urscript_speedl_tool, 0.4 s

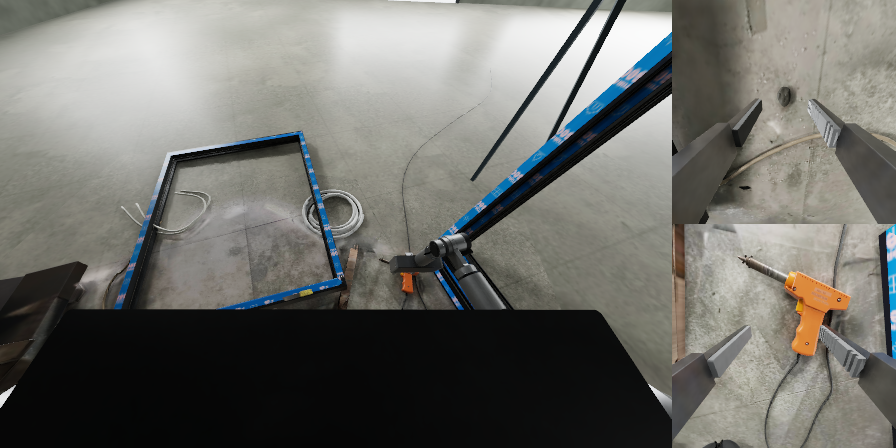R 280 841 334, -3 99 16, 100 2 2, 69. L -442 878 -31, 4 100 0, 31 -1 -95, 48. Base. Camera 946, 0 82 57, 100 0 0

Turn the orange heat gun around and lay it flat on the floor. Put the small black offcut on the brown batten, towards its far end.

speedl(in_tool([-0.017, 0.096, 0.043, -0.13, 0.05, 0.46]), a=5) # right
rq_move(61) # right
speedl(in_tool([0.000, 0.000, 0.000, 0.00, 0.00, 0.00]), a=5) # left
rq_move(121) # left
set_base([0.000, 0.000, 0.000])
